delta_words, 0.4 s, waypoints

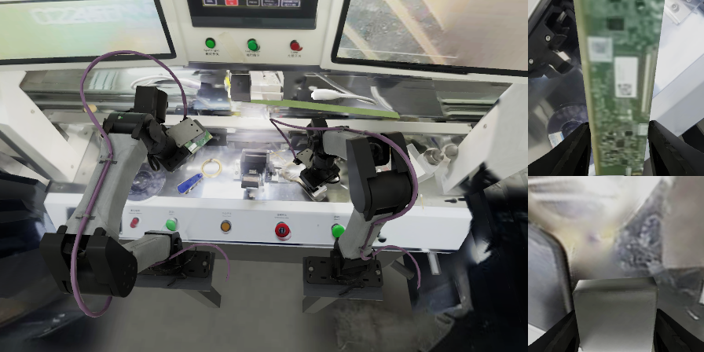R 158 840 433, 0 100 0, 81 0 58, 47. L -225 660 431, 9 93 36, 68 21 -70, 38. Camera 857, -1 87 49, 100 1 0

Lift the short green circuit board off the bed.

R down 3 near 3 tipaway 0 close 8 L right 1 up 4 away 2 tipaway 1 tipright 1 close 10
